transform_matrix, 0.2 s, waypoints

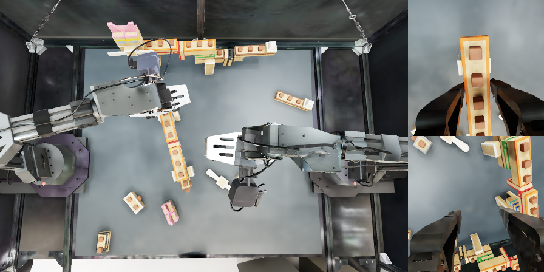R 36 -64 254, -2 23 -97, 3 97 23, 48. L 155 100 173, 18 4 -98, 26 -97 1, 31. Camera 0 0 850, 11 -2 -99, 0 -100 2
right matrix: -0.999 0.034 -0.018 0.036 0.029 0.974 0.226 -0.064 0.025 0.225 -0.974 0.254; gripper: 0.048
left matrix: 0.950 0.258 0.178 0.155 0.254 -0.966 0.042 0.100 0.183 0.006 -0.983 0.173; gripper: 0.031

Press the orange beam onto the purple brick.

right gripper: 0.049
left matrix: 0.950 0.257 0.177 0.155 0.254 -0.966 0.042 0.100 0.182 0.005 -0.983 0.173; gripper: 0.050
